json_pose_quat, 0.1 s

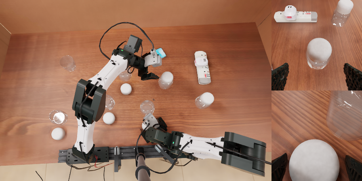R 130 -56 14, 50 40 -77, 61 -79 -1, 85. L 384 -107 146, -10 -80 -59, -99 11 3, 78. Camera 4 4 930, 33 0 -94, -5 -100 -1
{"right": {"position": [0.130, -0.056, 0.014], "rotation": [0.115, -0.892, -0.300, -0.318], "gripper": 0.085}, "left": {"position": [0.384, -0.107, 0.146], "rotation": [0.346, 0.598, -0.660, 0.294], "gripper": 0.078}}

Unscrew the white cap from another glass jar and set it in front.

{"right": {"position": [0.134, -0.053, 0.041], "rotation": [0.120, -0.893, -0.286, -0.326]}, "left": {"position": [0.387, -0.114, 0.168], "rotation": [0.351, 0.575, -0.665, 0.321], "gripper": 0.077}}
